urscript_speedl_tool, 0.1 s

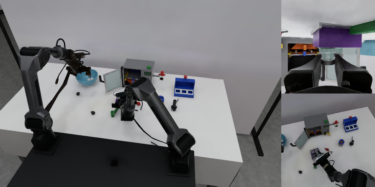R -107 832 918, -17 34 92, -98 1 -18, 22. L -359 734 1038, 11 89 45, -99 4 16, 86. Camera 888, 0 65 76, 100 0 0

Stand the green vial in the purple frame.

speedl(in_tool([0.019, -0.001, 0.008, 0.00, 0.00, 0.00]), a=5) # right
rq_move(216) # right
speedl(in_tool([0.000, 0.000, 0.000, 0.00, 0.00, 0.00]), a=5) # left
rq_move(33) # left
